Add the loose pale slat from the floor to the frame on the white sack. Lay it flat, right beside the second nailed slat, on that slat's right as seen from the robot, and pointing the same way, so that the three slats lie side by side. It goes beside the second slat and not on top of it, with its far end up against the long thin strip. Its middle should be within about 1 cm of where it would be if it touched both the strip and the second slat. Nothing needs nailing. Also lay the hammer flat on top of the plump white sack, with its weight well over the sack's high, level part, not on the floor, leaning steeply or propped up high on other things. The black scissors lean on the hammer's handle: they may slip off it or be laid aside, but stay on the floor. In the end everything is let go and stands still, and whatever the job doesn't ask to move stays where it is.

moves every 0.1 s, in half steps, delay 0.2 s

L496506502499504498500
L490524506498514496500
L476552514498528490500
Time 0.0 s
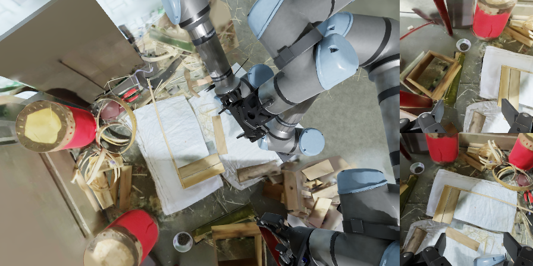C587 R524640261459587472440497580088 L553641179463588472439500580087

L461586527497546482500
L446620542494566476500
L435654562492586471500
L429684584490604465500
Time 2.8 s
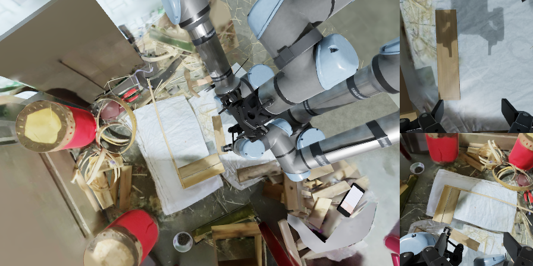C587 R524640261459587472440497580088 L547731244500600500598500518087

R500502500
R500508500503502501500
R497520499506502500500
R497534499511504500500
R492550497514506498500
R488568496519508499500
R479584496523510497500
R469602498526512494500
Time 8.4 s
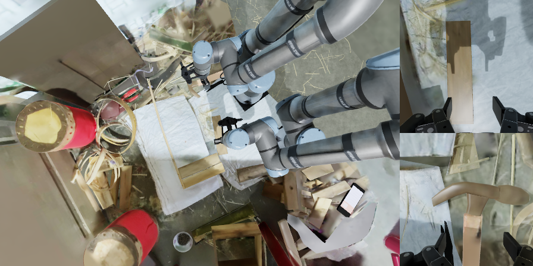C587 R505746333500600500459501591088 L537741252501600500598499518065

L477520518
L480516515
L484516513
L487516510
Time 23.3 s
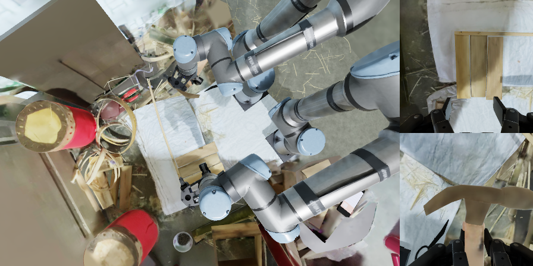C587 R491719323500600500416500554032 L512687213500600500460500592067

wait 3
R495500489500492500490
R477502455500472500490
R458504405500440500490
R438508346498406501490
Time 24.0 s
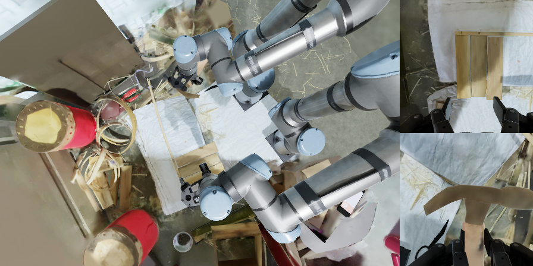C587 R490719322500600500415500553032 L512687213500600500460500592067

R431516288498376501490
R439524241498356501490
R458522286500384500490
R476528272500380500490
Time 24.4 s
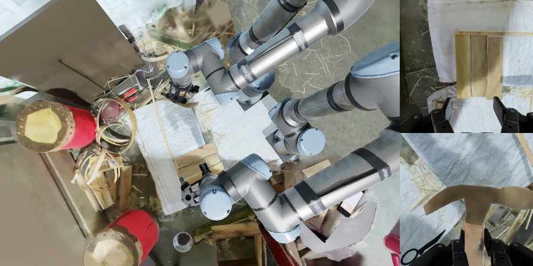C587 R484720307500600500403500522032 L512687214500600500460500592067

R495532275500384500490
R508534282500388500490
R515530318500408500490
R514522373500436500490
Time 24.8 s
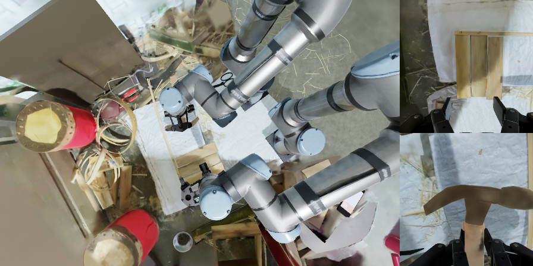C587 R480723279500600500404500471032 L512687214500600500460500592067

R511514424500462500490
R507506460500480500490
R502502480500490500490
R501500491
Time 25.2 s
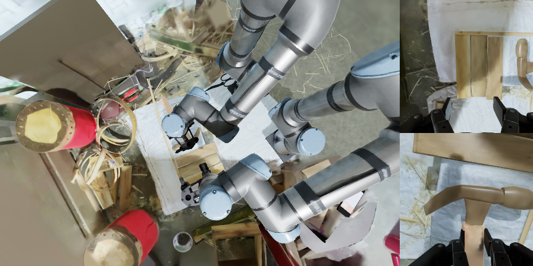C587 R482726262500600500418500443032 L512687214500600500460500592067

R500500494
hold
hold
hold
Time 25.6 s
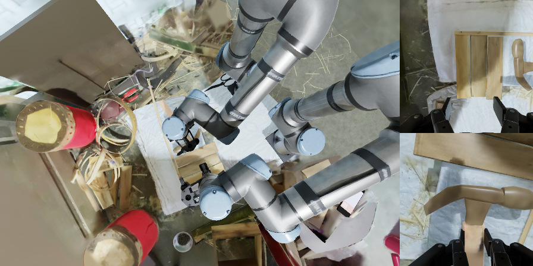C587 R482726260500600500419501441032 L512687214500600500460500592067

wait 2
R501512502
R503524501
R504526500
R505528502
R504526500
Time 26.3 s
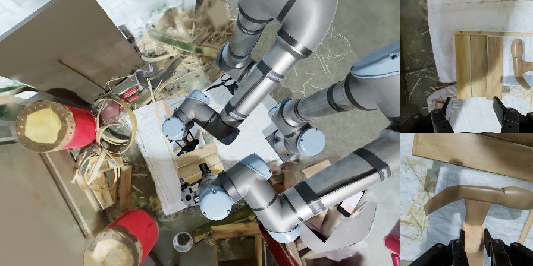C587 R482727260500600500420500441032 L512687214500600500460500592067

R503520501500500500530
R503514501500500500530
R501510502500500500530
R501506502500500500530
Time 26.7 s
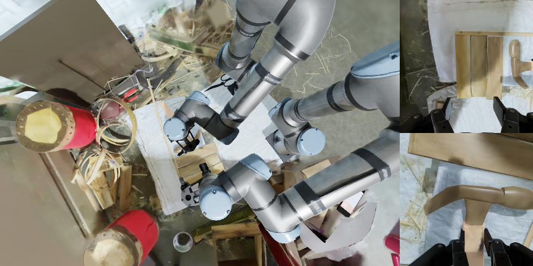C587 R482730259500600500419500441032 L512687214500600500460500592067

R501504502500500500530
R502504504500500500514
R502502504
hold
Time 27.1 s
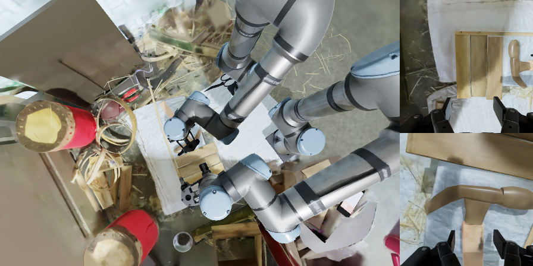C587 R482731259500600500419500441062 L512687214500600500460500592067

hold
hold
hold
hold
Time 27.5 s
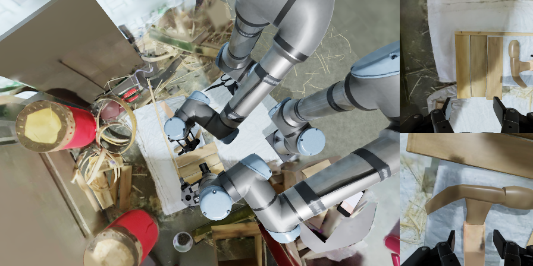C587 R482731260500600500419500441062 L512687214500600500460500592067

hold
R500472500
R500448500
R499402498
R499364498
R500336500
R502318499
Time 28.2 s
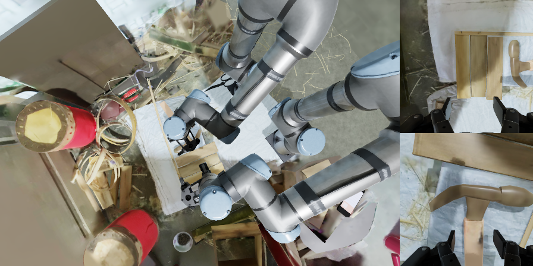C587 R482726260500600500419500441062 L512687214500600500460500592067

R503358501
R503400501
R503442501
R502472499
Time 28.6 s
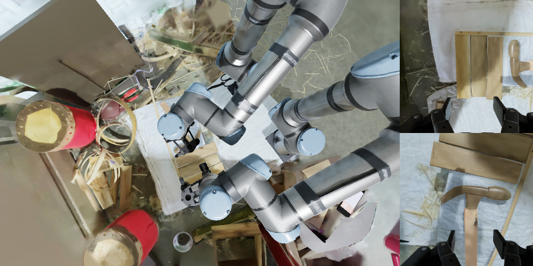C587 R482706260500600500419500441062 L512687214500600500460500592067

R499486498
R499494498
hold
hold
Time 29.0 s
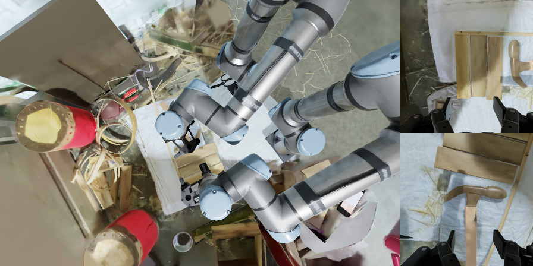C587 R482701260500600500419500441062 L512687213500600500460500592067

hold
hold
hold
hold
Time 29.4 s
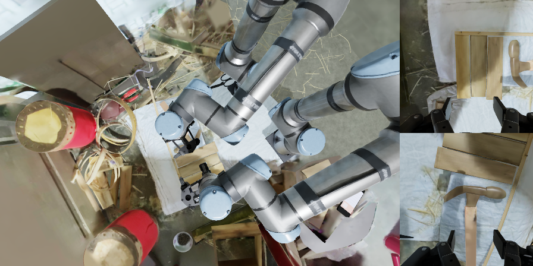C587 R482701260500600500419500441062 L512687213500600500460500592067

hold
hold
hold
hold
